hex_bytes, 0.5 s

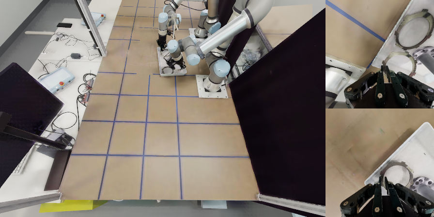R 21 876 1141, 0 100 0, 78 0 -63, 14. L 200 839 863, 38 89 26, -56 0 83, 12. Camera 914, 3 88 47, 100 -3 0

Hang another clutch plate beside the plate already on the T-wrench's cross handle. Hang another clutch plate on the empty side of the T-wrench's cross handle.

802801804800800800FFF6668A648F4F94B9A3EFFF
